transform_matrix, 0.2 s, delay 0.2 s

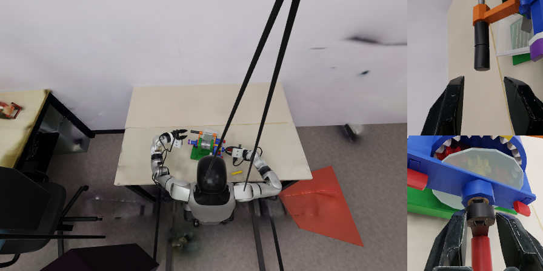R 291 -105 100, 39 80 -45, 86 -15 48, 24. L 367 151 172, 49 -80 -35, -49 8 -87, 32. Camera -179 24 1119, 49 2 -87, 1 -100 -1
right matrix: -0.322 0.863 0.390 0.291 0.575 -0.149 0.804 -0.105 0.752 0.483 -0.448 0.100; gripper: 0.024
left matrix: -0.723 -0.489 0.488 0.367 -0.595 0.084 -0.799 0.151 0.350 -0.868 -0.352 0.172; gripper: 0.032

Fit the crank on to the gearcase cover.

right matrix: -0.345 0.858 0.379 0.291 0.554 -0.140 0.820 -0.094 0.757 0.493 -0.428 0.103; gripper: 0.000
left matrix: -0.724 -0.489 0.486 0.367 -0.594 0.085 -0.800 0.151 0.350 -0.868 -0.352 0.172
